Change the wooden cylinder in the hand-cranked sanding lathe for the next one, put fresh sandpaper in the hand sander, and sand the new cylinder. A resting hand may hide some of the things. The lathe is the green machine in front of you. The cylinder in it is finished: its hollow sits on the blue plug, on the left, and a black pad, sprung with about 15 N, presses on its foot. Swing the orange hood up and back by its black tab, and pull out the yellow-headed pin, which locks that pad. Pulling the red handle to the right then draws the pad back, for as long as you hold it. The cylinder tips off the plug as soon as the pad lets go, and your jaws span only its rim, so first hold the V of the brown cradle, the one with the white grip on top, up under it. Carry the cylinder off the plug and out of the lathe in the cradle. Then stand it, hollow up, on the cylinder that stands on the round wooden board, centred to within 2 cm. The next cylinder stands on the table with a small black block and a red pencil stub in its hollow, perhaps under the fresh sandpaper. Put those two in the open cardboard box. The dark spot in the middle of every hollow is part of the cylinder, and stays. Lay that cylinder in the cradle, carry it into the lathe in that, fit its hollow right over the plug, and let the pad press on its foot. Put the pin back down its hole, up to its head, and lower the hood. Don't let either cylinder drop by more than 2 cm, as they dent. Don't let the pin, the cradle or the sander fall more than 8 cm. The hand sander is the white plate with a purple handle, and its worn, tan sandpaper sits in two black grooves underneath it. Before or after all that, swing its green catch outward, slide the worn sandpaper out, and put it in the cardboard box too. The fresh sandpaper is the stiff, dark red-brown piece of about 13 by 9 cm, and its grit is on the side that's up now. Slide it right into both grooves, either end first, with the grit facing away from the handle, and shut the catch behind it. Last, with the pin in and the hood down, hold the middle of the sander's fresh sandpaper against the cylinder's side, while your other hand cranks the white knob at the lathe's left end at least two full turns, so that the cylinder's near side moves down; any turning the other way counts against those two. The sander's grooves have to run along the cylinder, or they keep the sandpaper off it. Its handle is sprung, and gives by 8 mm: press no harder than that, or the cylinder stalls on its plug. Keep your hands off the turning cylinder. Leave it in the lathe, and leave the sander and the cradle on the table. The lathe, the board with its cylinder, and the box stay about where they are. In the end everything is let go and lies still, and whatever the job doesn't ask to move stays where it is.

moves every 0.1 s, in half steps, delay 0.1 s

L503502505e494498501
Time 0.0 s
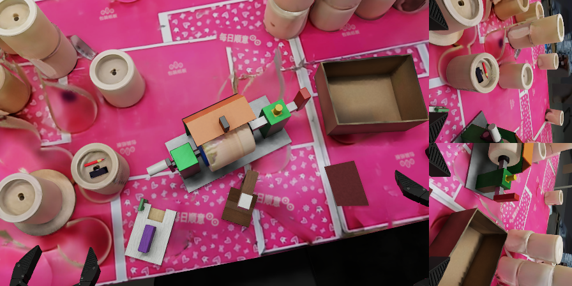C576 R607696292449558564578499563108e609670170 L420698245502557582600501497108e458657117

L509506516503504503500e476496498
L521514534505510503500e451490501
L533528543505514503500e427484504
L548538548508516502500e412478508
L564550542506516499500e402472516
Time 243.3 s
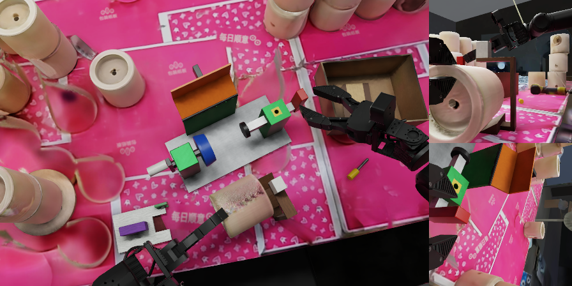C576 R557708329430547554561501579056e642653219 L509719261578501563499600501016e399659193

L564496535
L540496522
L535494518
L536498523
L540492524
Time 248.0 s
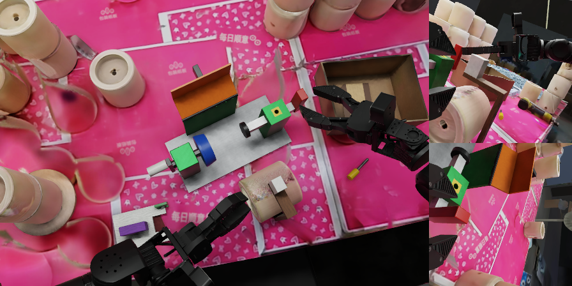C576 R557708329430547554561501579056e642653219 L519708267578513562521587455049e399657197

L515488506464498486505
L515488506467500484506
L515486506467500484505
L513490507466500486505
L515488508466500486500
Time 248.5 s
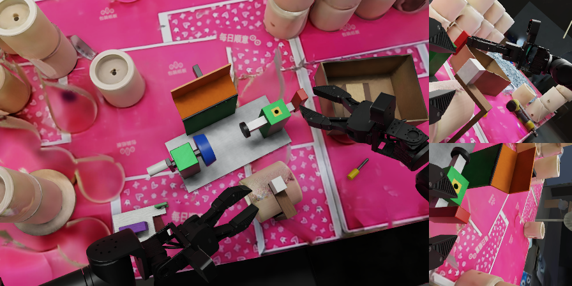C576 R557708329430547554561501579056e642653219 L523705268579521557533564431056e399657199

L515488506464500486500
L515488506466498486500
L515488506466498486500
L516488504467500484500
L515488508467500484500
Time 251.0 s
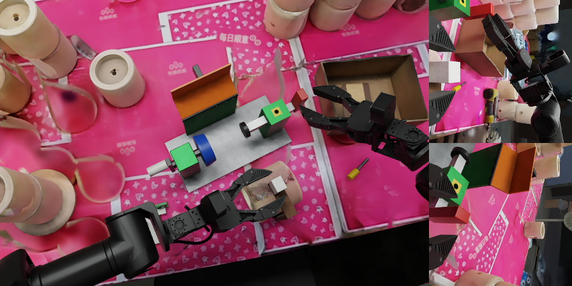C576 R557708329430547554561501579056e642653219 L537704275585530543545500411058e407664210

L508510502
L508510502
L508510502
L506510499
L504508499500498502460
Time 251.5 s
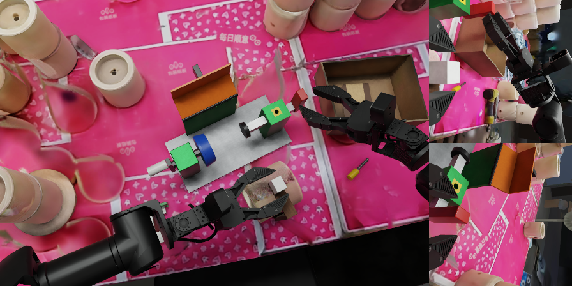C576 R557708329430547554561501579056e642653219 L539705276585530543545500411058e409665211

L500508498498498501460
L501504494498500500460
L501502496500500500469
L500502498500500500469
L500502500500500500469
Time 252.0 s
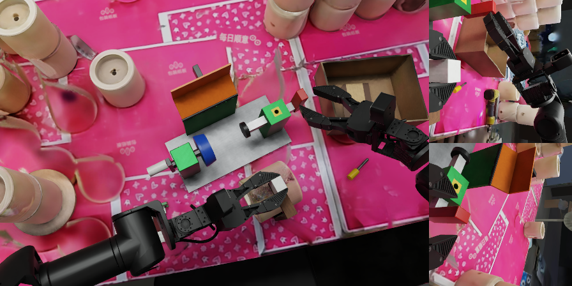C576 R557708329430547554561501579056e642653219 L539706276585531543545500411032e409665211

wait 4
L500494500
L498484500
L492464506
L487444513
L474430531
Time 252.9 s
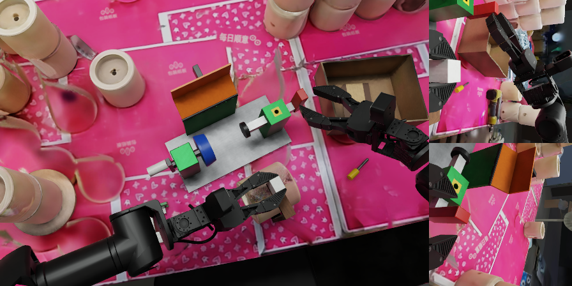C576 R557708329430547554561501579056e642653219 L537704276584534543546499411032e407663211

L465426543505504495490
L471448536
L484466523
L496478509
L496478509
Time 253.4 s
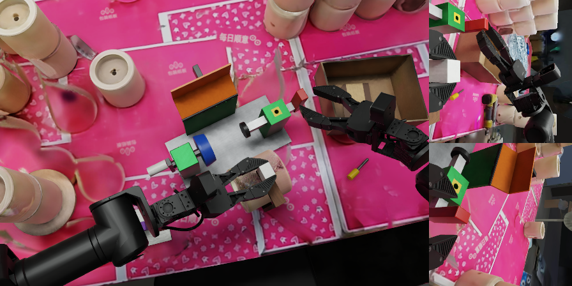C576 R557708329430547554561501579056e642653219 L531697282585533542545499410032e404658211

L493474513
L495472513
L498474510
L501476506
L503476505
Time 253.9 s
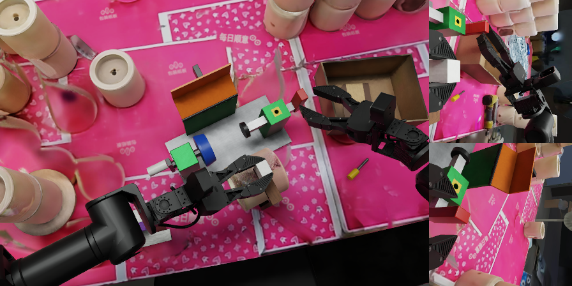C576 R557708329430547554561501579056e642653219 L529696283585533542545499411032e404657211

L503476505
L503476505
L503478505
L503478505
L503482503
L504486501
L504486501
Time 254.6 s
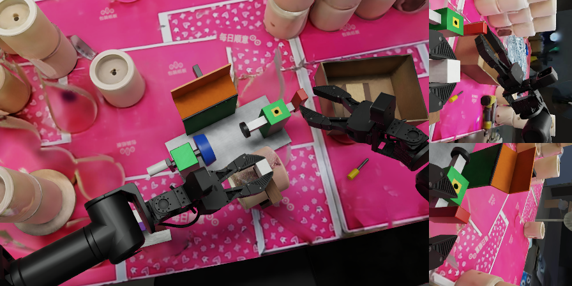C576 R557708329430547554561501579056e642653220 L529695284585532542545500411032e403657211

R492506506 L504486501
R485512513 L504486501
R482516516500502498500 L504486501
R481516518 L504488501
R487510511 L502492500
R487510511 L502496500
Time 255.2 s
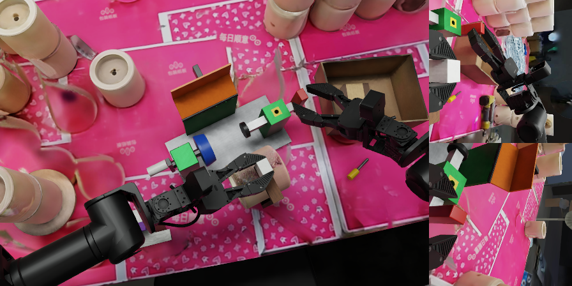C576 R553711332430547554562500579056e639656223 L530694284585531542545500410032e403657211

R484514515
R483514512
R501506513
R519502515
R529500517
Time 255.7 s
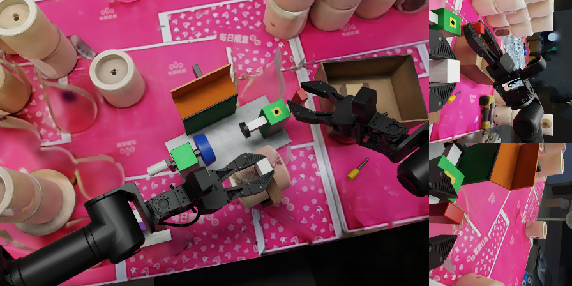C576 R551713335430547554562501579056e637659225 L530694284585531542545500410032e403657211

R531498517
R531498517
R532498520
R539498526503504497500
R544498531503504497500
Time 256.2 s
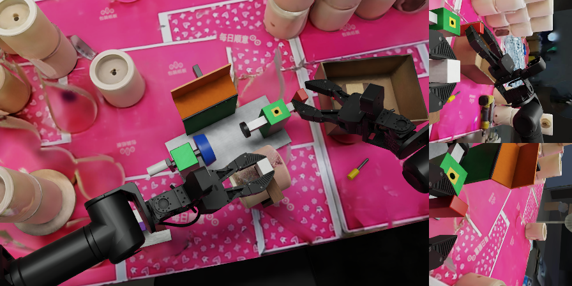C576 R554713335428546551559503581056e638658226 L530694284585531542544500410032e403657212

R548498534503506495500
R548498534503508495500
R546498531503508495500
R544498531503508495500
R544498531503508495500
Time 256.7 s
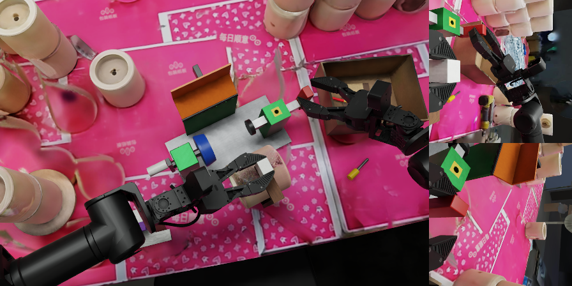C576 R558713337428546551559503581057e638657226 L530694284585531542544500410032e403657212

R542498530503508495500
R542498530503506495500
R540498530503506497500
R539498528503508495500
R537498527503508495500
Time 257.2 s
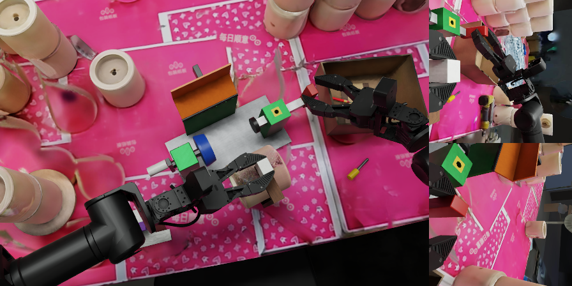C576 R560713339427546551558503581058e638657227 L530694284585531542544500410032e403657212

R537498527503508495500
R539498528503508495500
R539498528503508495500
R540498530503508495500
R540498530503508495500
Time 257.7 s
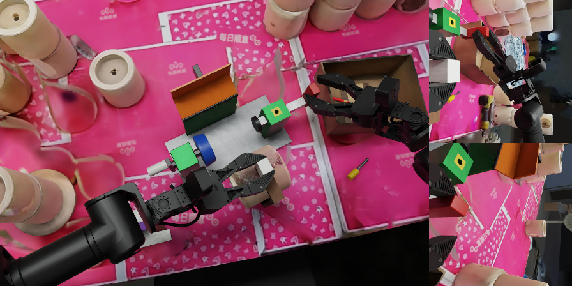C576 R562713339427546551559502581058e638657227 L530694284585531542544500410032e403657212

R540498530503508495500
R540498530503508495500
R542498530503508495500
R541498528503508495500
R537498527503508495500
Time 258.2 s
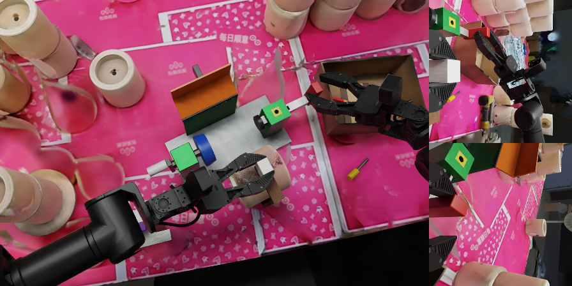C576 R563713340427546551558502581058e638657227 L530694284585531542544500410032e403657212

R535498527503508495500
R533498524503508495500
R533498524503508495500
R533498524503508495500
R531498524503508495507
R531498524503508495500
R533498524503508495500
R533498524503508495500 L496500507
R531498524503508495500 L493498513
R531498524503508495500 L482500533500500502490
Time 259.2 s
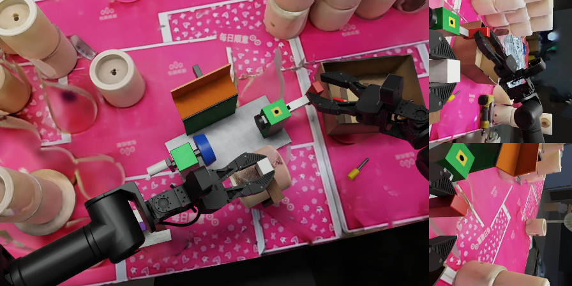C576 R564713340427546551558502581058e638657227 L530693285585531542544500410032e404657212

R533498524503508495500 L475500547
R533498524503508495500 L467502562499498504490
R531498524503508495500 L466502568
R531498524503508495500 L466504568
R531498524503508495500 L467504562
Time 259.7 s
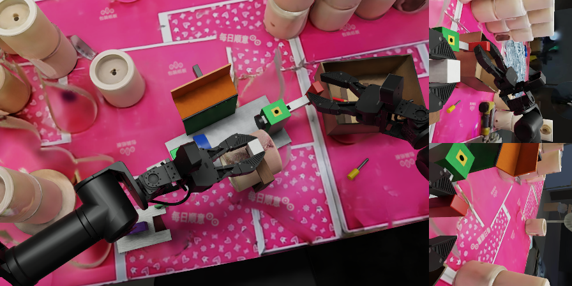C576 R564713340427546551558502581058e638657227 L523693298585532541543500410032e405655216

R533498524503508495500 L473502547
R531498524503508495500 L477502538
R531498524503508495500 L482502533
R531498524503508495500 L483502531
R531498524503508495500 L484500525
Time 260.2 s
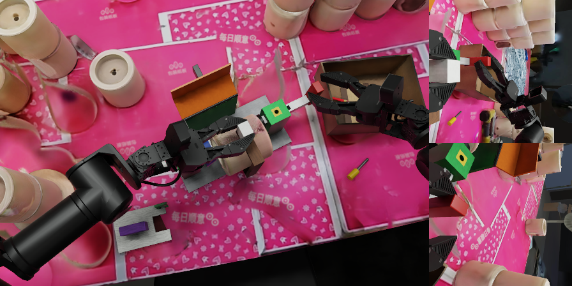C576 R564713340427546551558502581058e638657227 L519693306585532541544500410032e406655219

R533498524503508495500 L487502522
R531498524503508495500 L490502518
R531498524503508495500 L493500513
R531498524503508495500 L491500510
R531498524503508495500 L491500512
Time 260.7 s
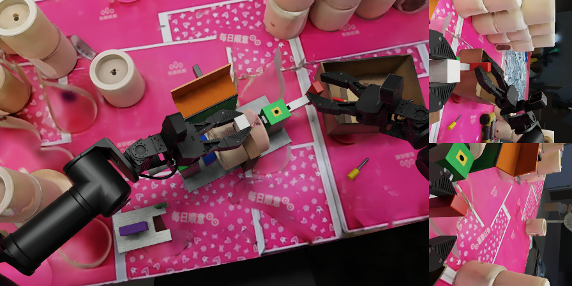C576 R564713340427546551558502581058e638657227 L517693309585532541544500410032e407655220

R531498524503508495500 L491502514
R531498524503508495500 L491500514
R531498524503508495500 L491500512
R531498524503508495500 L494500509
R531498524503508495500 L494500507
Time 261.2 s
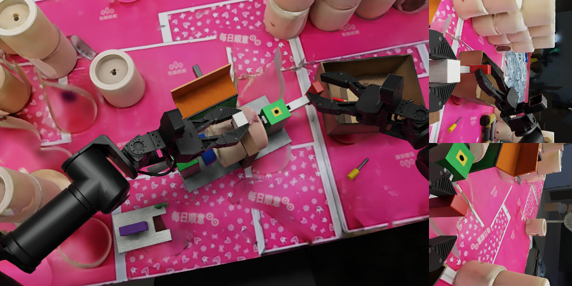C576 R564713340427546551558502581058e638657227 L516693311585532541544500410032e408655221

R531498524503508495500 L495500505
R531498524503508495500 L495500505
R531498524503508495500 L495500505
R531498524503508495500 L495500505
R531498524503508495500 L495502503
R531498524503508495500
R531498524503508495500
R531498524503508495500
R531498524503508495500 L496500499
R531498524503508495500 L494500499
R531498524503508495500 L493500496
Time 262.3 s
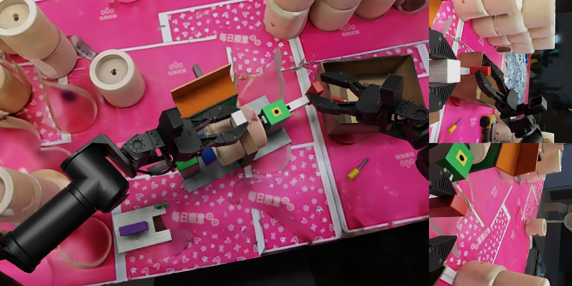C576 R564713340427546551558502581058e638657227 L515694312585533542544500410032e407655221

R531498524503508495500 L493500494
R531498524503508495500 L493500494
R531498524503508495500 L491502494
R531498524503508495500 L492500492
R531498524503508495500 L492500492
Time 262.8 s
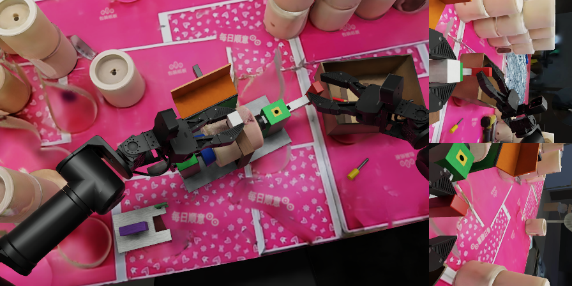C576 R564713340427546551558502581058e638657227 L513693311585533542544500410032e406654220

R531498524503508495500 L496500493
R531498524503508495500 L493500494
R531498524503508495500 L493500494
R531498524503508495500 L491502494
R531498524503508495500 L496502493
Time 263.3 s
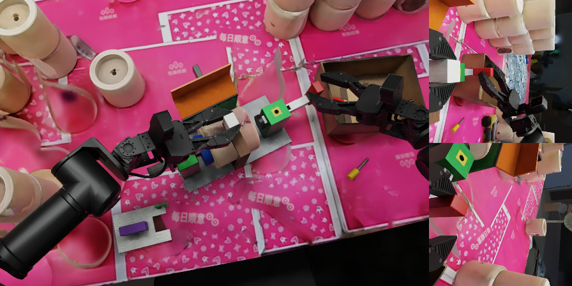C576 R564713340427546551558502581058e638657227 L511693310585532542544500410032e405654218

R531498524503508495500 L494502492
R531498524503508495500 L492500492
R531498524503508495500 L492502492
R531498524503508495500 L493502494
R531498524503508495500 L495502495
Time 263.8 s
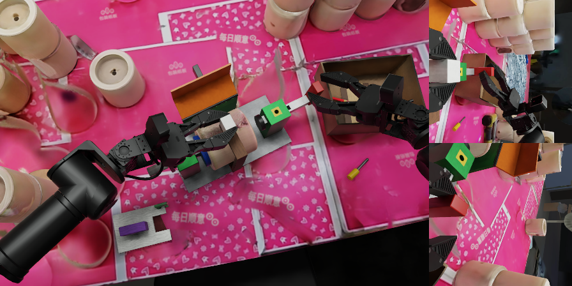C576 R564713340427546551558502581058e638657227 L509693309585532542544500410032e404653217

R531498524503508495500 L497502497
R531498524503508495500
R531498524503508495500
R531498524503508495500
R531498524503508495500
R531498524503508495500
R531498524503508495500
R531498524503508495500
R524498520503508495500
R517498516503508495500
R507498512503508495500
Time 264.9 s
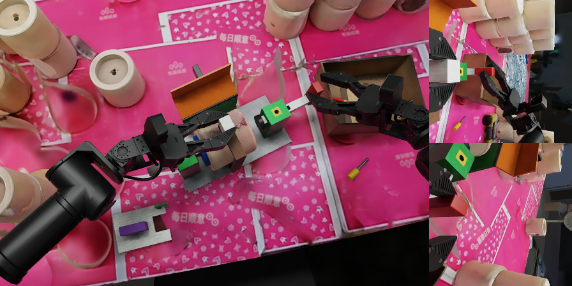C576 R563713340428546551559502581059e638657227 L509693309585532542544500410032e404653216

R502498509503508497500
R498498508503506497500
R500498508503506497500
R502498509503506497500
R507498512503506497500
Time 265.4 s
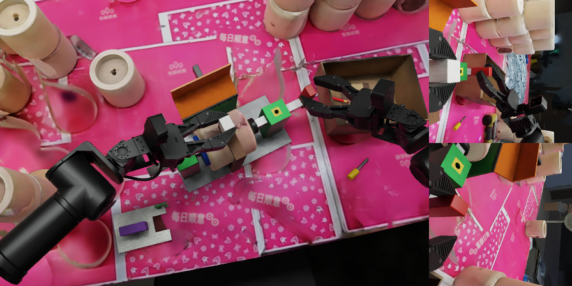C576 R559713338428546552559502581059e638657226 L509693309585532542544500410032e404653216

R507498512503506495500
R507498512503506495500
R507498512503506497500
R507498512503506497500
R506498512503506497500
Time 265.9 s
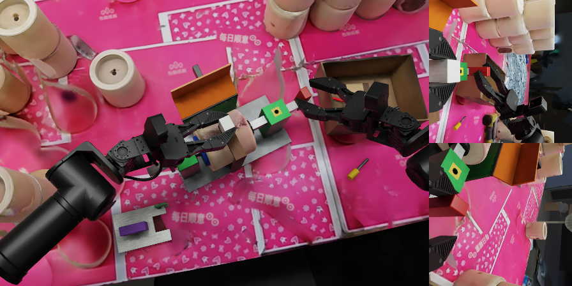C576 R556713337428547552559502580059e638658226 L509693309585532542544500410032e404653216

R506498510503506497500
R504498507
R501498506
R499498504
R497498503
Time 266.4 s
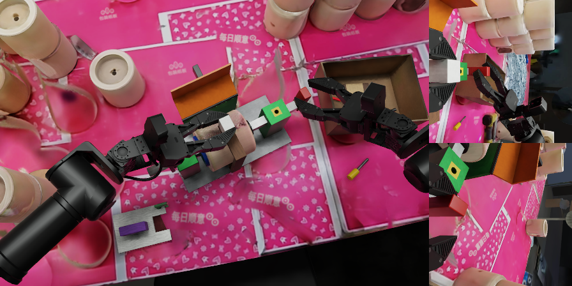C576 R555713337430547554561501579058e638658226 L509693309585532542544500410032e404653216

R496498501
R494498499
R493498496
R491500496
R491502494500498500514
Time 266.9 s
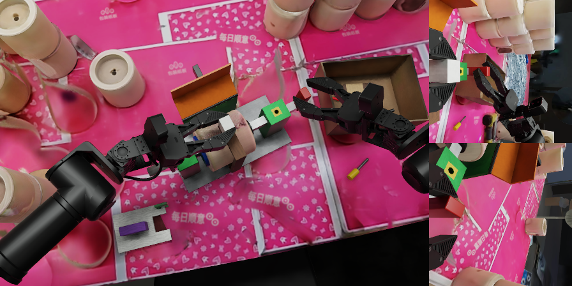C576 R554713337431547555562500579056e638658226 L509693309585532542544500410032e404653216

R491500494
R491498496500500500496
R493500496500500500490
R495500497500500500490
hold
